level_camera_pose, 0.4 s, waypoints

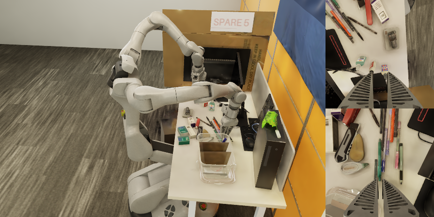R 393 1196 1427, -12 99 5, 96 10 25, 12. L 261 1050 1787, 12 94 32, -94 1 34, 37. Base. Camera 1245, 0 56 83, 100 0 0
R598799607488599505596510525012 L565762697512594532406501534037 B500500500

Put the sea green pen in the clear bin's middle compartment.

R598801607488599505596510525011 L565763697512594533406500534038
